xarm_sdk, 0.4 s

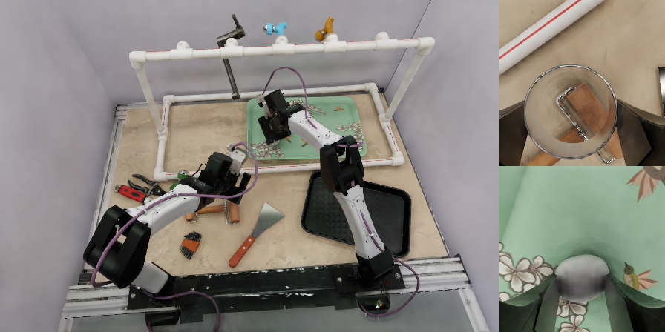R 528 -79 21, 46 18 -87, 37 -93 0, 42. L 307 91 80, 57 -35 -74, -55 -83 -3, 80. Camera -155 42 971, 51 -2 -86, -7 -100 -2
right.set_servo_cartesian([528.3, -79.4, 21.1, 179.9, -29.3, 22.0])
right.set_gripper_position(396)
left.set_servo_cartesian([306.6, 91.1, 79.8, -177.8, -41.9, -35.1])
left.set_gripper_position(754)

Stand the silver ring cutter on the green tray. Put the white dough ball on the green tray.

right.set_servo_cartesian([531.8, -72.4, 22.3, 180.0, -30.6, 23.5])
right.set_gripper_position(334)
left.set_servo_cartesian([320.2, 74.7, 103.2, -179.1, -47.7, -36.5])
left.set_gripper_position(694)
